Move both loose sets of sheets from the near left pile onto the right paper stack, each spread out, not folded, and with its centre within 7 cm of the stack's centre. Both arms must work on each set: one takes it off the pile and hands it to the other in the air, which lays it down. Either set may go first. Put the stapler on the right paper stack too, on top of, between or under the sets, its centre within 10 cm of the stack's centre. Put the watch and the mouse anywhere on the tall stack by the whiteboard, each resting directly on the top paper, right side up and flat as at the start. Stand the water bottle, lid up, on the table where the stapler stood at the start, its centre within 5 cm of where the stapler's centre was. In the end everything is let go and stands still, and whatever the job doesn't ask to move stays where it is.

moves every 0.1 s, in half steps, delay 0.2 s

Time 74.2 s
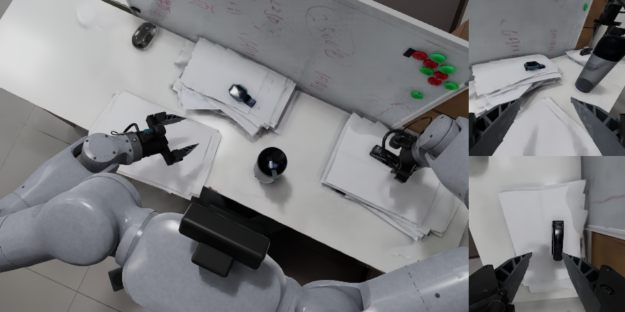C582 R611752285500600499554501584050e598628237 L473755306577552537548492412081e384675232

L454498567496490510500
L469498545499494507500
L474498546497494508500
L467500557493492509500
L463498572496492510500
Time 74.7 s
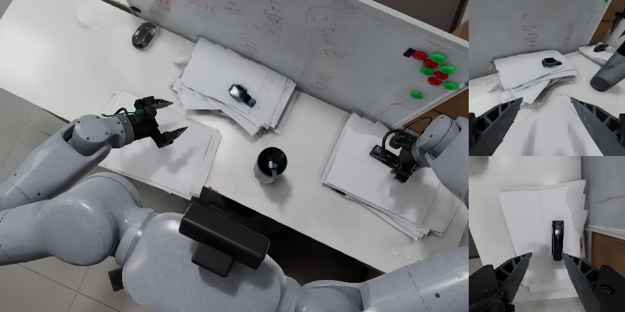C582 R611752285500600499554501584050e598628237 L464755318570560540554492417081e383675237

L475498549499494507500
L475496549497494508500
L466500560493490509500
L464496574496490510500
L475496549499494507500
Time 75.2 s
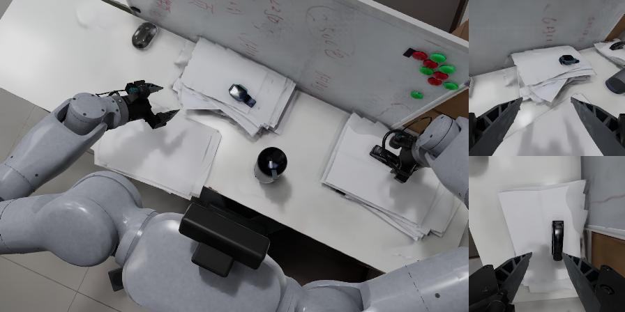C582 R611752285500600499554501584050e598628237 L457756330563567540561491421081e383676244

L476498547497494508500
L467504555493492509500
L464498569494490511500
L476500547497494508500
L477498549497494508500
